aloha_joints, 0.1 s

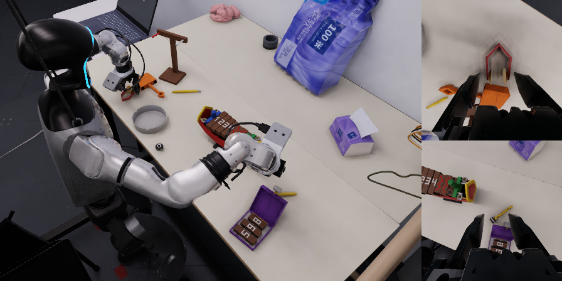R joints -62 -60 24 26 19 64 60, 391 -257 147, 51 30 -80, 49 -87 -1, 44. L joints -20 78 -17 25 49 -70 -53, 212 350 19, 6 5 -100, -51 86 2, 61. Camera -8 -657 851, 32 58 -75, 88 -48 0
[-0.349, 1.358, -0.289, 0.438, 0.852, -1.229, -0.925, 0.73, -1.085, -1.055, 0.424, 0.452, 0.337, 1.109, 1.041, 0.53]

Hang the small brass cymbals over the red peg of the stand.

[-0.333, 1.362, -0.271, 0.433, 0.860, -1.226, -0.891, 0.27, -1.195, -0.951, 0.531, 0.498, 0.314, 0.933, 1.182, 0.47]
